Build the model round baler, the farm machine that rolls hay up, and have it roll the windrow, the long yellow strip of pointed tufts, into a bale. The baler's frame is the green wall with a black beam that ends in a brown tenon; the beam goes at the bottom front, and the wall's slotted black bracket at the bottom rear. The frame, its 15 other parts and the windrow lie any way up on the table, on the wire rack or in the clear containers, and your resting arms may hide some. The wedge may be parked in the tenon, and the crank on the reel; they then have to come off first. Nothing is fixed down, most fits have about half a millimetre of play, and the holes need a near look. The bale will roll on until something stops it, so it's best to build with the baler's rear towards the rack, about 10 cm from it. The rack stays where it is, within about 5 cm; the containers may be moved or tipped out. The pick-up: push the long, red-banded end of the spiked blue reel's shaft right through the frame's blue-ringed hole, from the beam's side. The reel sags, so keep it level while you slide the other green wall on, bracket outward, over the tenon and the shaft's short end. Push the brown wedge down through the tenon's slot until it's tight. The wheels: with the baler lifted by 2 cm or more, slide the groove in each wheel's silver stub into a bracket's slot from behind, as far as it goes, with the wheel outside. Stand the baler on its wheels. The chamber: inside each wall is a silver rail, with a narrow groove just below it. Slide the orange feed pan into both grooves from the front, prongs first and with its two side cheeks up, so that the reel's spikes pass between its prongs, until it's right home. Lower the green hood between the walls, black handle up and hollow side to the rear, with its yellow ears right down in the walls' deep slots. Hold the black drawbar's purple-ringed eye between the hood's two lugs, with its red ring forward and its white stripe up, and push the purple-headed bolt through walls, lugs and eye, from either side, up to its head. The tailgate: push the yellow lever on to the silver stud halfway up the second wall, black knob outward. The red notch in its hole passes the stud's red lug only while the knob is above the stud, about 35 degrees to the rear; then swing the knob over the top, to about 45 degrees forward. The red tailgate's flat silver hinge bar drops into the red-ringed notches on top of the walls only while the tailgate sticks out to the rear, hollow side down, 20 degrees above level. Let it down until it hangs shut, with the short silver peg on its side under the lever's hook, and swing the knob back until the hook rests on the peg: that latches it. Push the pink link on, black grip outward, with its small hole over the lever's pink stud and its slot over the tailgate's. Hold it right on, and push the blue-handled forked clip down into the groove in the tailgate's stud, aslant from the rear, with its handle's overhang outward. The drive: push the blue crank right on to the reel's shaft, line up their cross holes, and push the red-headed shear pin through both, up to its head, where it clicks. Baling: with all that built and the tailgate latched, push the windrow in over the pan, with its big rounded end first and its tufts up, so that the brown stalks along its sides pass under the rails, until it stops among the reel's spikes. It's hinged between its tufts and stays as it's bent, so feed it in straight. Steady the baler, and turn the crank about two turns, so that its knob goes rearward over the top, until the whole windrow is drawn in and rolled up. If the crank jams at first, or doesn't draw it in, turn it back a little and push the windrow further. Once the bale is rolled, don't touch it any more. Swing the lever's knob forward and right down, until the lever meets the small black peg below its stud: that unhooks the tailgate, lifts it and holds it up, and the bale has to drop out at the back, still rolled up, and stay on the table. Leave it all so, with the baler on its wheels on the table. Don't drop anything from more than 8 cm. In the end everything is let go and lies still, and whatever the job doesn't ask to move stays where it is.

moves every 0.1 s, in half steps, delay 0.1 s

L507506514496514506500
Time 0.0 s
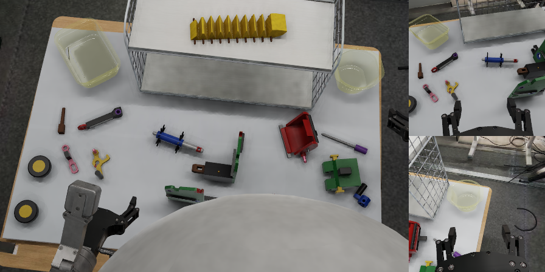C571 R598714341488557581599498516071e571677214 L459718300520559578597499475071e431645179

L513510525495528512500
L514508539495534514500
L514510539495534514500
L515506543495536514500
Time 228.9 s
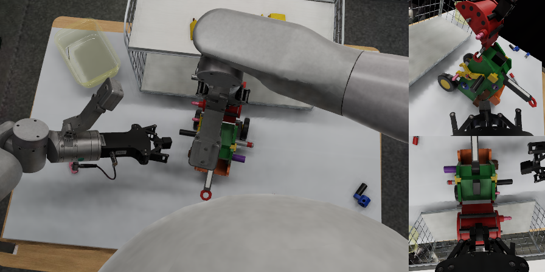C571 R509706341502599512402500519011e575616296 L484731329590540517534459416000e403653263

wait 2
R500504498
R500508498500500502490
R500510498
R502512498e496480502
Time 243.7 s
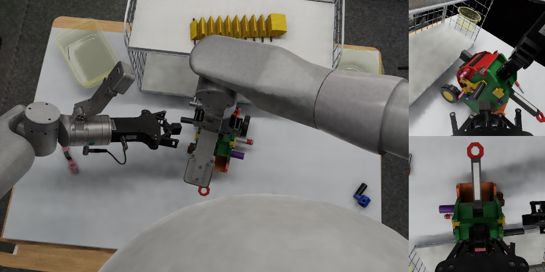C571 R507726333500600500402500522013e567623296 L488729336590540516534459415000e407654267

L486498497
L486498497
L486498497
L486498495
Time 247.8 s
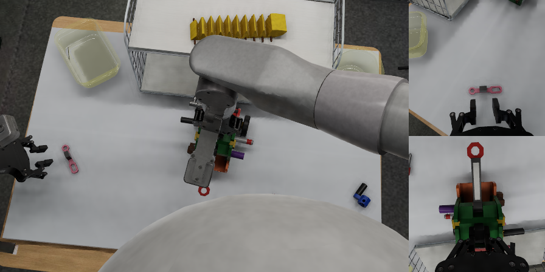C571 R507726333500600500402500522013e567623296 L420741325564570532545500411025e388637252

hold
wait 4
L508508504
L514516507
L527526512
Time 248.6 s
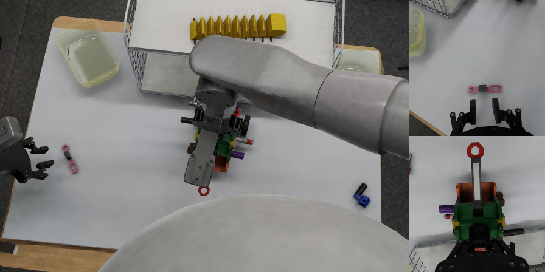C571 R507726333500600500402500522013e567623296 L420743325563571532545500411025e389638252

L533534516
L533532516
L527528514
L517520511
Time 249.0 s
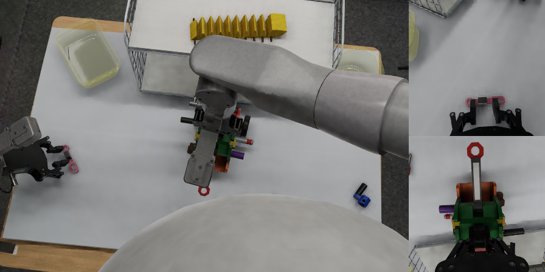C571 R507726333500600500402500522013e567623296 L426749328564570532545500410025e392644255

L515516509
L506508506502500500474
L502502504502500500474
L500500500500500500485
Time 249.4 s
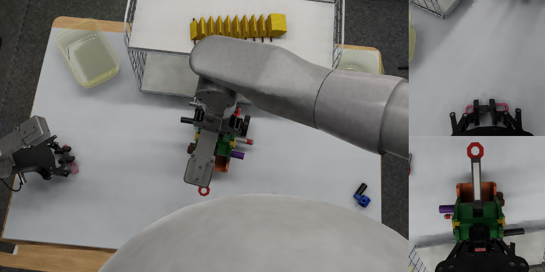C571 R507726333500600500402500522013e567623296 L429751329564570532545500410014e395646256

L500500500500500500489
L500500500500500500488
L498500500500500500488
L498492500
L500482500
L500460500
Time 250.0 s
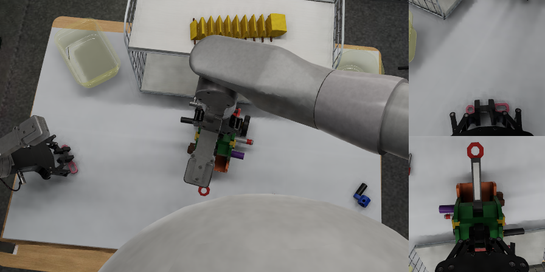C571 R507726333500600500402500522013e567623296 L428750329563570532544501410013e394645256

L500442500
L498460502
L502486500
L504500500
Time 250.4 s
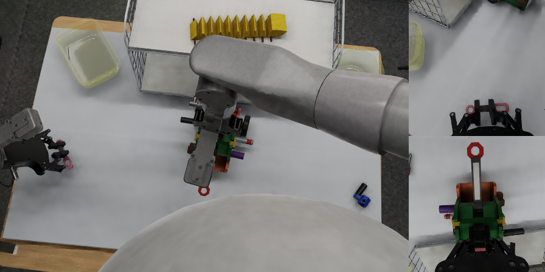C571 R507726333500600500402500522013e567623296 L428743329563570532544501410013e389639254

hold
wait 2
L514466505496490494490
L527432510493480490490
L537408514491474488490
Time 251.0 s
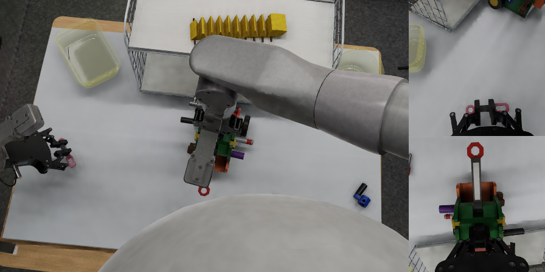C571 R507726333500600500402500522013e567623296 L430738330563569534550497413013e388636252

L545404513489470485490
L551408513489472483490
L551418513487474483490
L551428517485474483490
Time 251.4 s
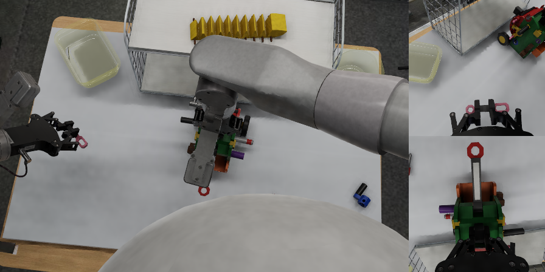C571 R507726333500600500402500522013e567623296 L439720334563565543567484427013e383625248

L551432519485474481490
L553440519485476481490
L551448521483476481490
L553456521483476479490
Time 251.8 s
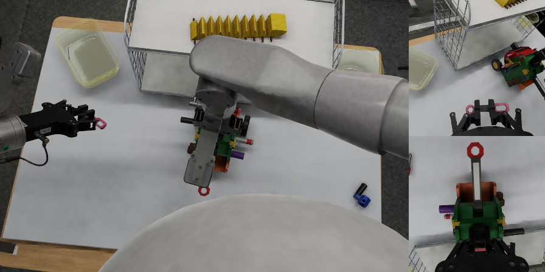C571 R507726333500600500402500522013e567623296 L449708337562563547576466445013e382621247

L553462521483478477490
L553474519483480475490
L551480521483480475490e510540503
L551488519481482475490e514548503
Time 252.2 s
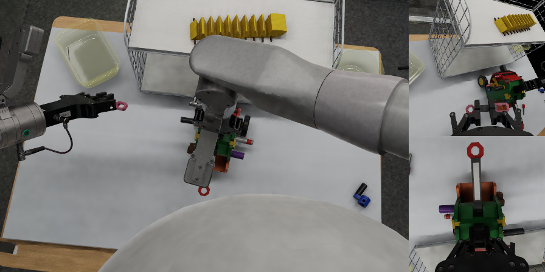C571 R507726333500600500402500522013e567623296 L459702342564559549576446464013e383624249

L551496517480482473490
L545508517480482473490
L543514518480484473490
L543522518480484473490
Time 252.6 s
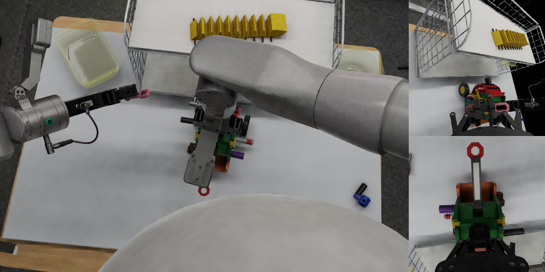C571 R507726333500600500402500522013e567623296 L469702345569553550568428483013e386634250

L543526518480486473490
L541536514478488471490
L539542512480488469490
L537552510480488469490
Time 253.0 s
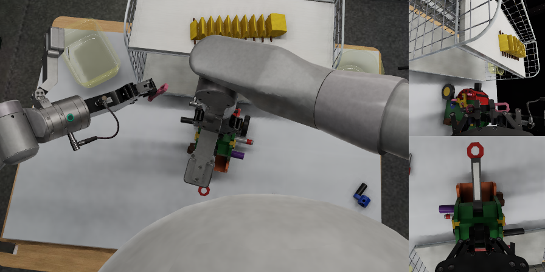C571 R507726333500600500402500522013e567623296 L477708348574546549552415501013e393645253

L537558508480488469490
L532564506480490471490
L530566504482492471490
L518546505489494481490e544540505
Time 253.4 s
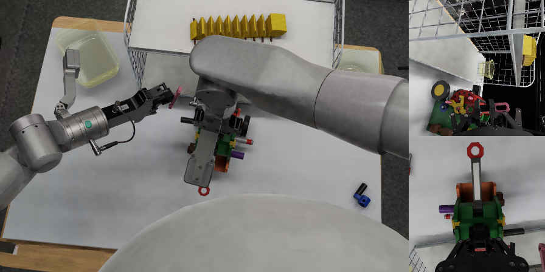C571 R507726333500600500402500522013e567623295 L484719349579536549531407517013e402656255

L514542503491496484490e542534506
L512540503491496482490
L512542501491496484490
L510532503493496488490
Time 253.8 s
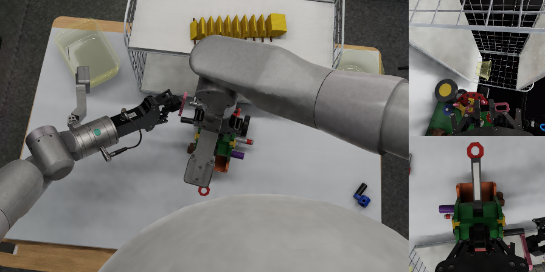C571 R507726333500600500402500522013e567623295 L487728349582529549519405525013e411663257

L506520502496498492490
L506516502498500494490
L504516502498498494490
L506516502498498494490
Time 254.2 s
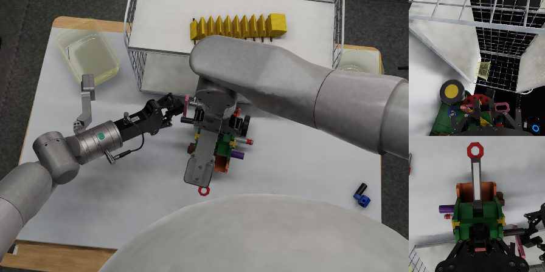C571 R507726333500600500402500522013e567623295 L488733350583526550513405528013e416665259

L504512500498500494490
L504510502
L504512502498498496490
L504512500
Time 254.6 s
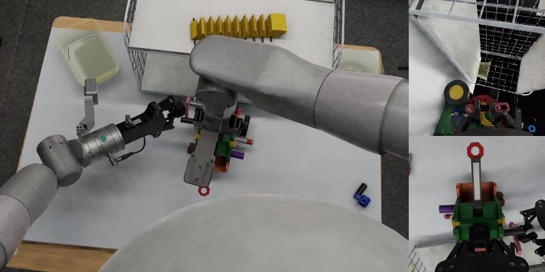C571 R507726333500600500402500522013e567623295 L489736350583523550509405529013e419666261

L504508500498500496490
hold
hold
hold
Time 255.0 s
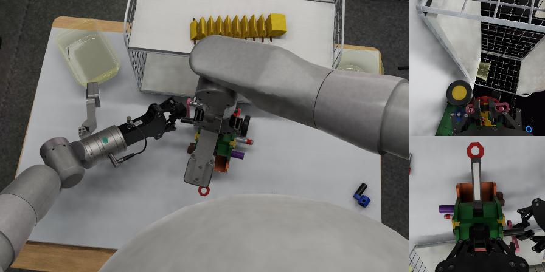C571 R507726333500600500402500522013e567623295 L489737350584522550507405531013e421667262

hold
L504498500
L506498498502502500490
L510498495
L510500497
L508500498
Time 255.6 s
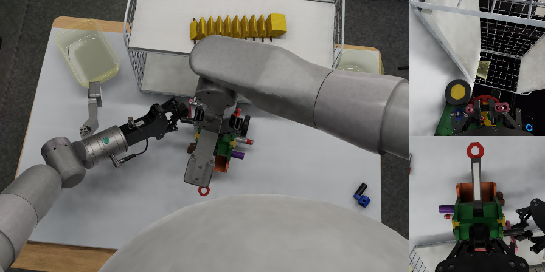C571 R507726333500600500402500522013e567623295 L491737349584522549507405530013e422667262

L508502498
L510502497
L510500497
L506500498
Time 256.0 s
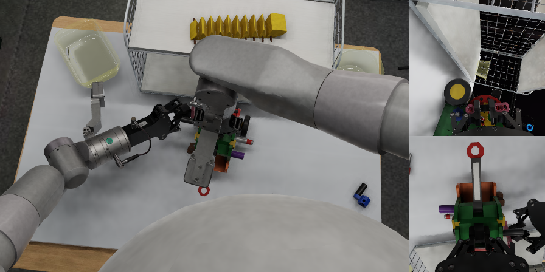C571 R507726333500600500402500522013e567623295 L492737349584522549508405530013e422667262

hold
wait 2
L506500500
L512500497
L514500497
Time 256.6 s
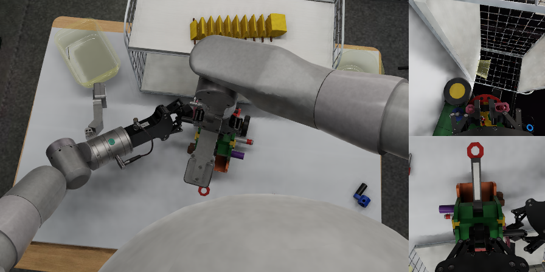C571 R507726333500600500402500522013e567623295 L493737348584522549507405530013e422668261

L512502497
L508500500
hold
hold
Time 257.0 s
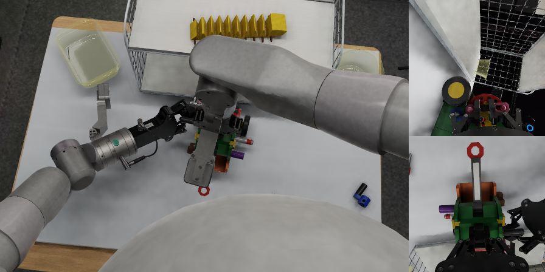C571 R507726333500600500402500522013e567623295 L495737348584522550507405530013e423668261

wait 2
R500500498500500500514
R500500498500500500508
R498490498500500500506
R500480502
